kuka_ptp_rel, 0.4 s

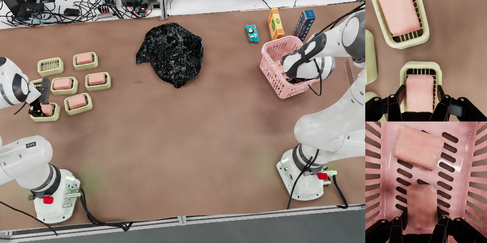R joints -18 11 6 -154 -1 164 -33, 402 -606 18, 0 1 -100, 38 -93 0, 55. L joints 19 3 -6 -158 1 162 104, 374 627 43, 0 0 -100, -100 2 0, 66. Camera -288 -18 1116, 45 -2 -90, -8 -100 -2

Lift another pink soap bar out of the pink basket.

R: PTP_REL {A1 -0.26, A2 -3.77, A3 0.53, A4 -0.43, A5 1.11, A6 -3.27, A7 -0.72}
R: GRIP(13.7)
L: PTP_REL {A1 -0.07, A2 -3.28, A3 -0.28, A4 -0.09, A5 -1.08, A6 -3.09, A7 0.66}
L: GRIP(66.2)
